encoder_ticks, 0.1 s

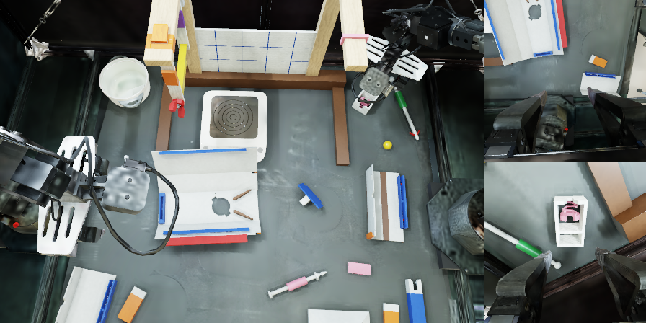R joints -61 14 18 1 57 -118, 338 -278 54, 1 0 -100, 53 85 0, 59. L joints -18 -27 16 2 91 -18, -59 240 280, -1 -15 -99, -100 0 1, 57. Camera -183 23 836, 36 2 -93, 5 -100 0
1351,2205,2256,2058,2694,704,59,1840,1739,2235,2070,3084,1841,57

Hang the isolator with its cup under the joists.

1361,2219,2270,2058,2675,718,60,1840,1739,2235,2070,3084,1841,58
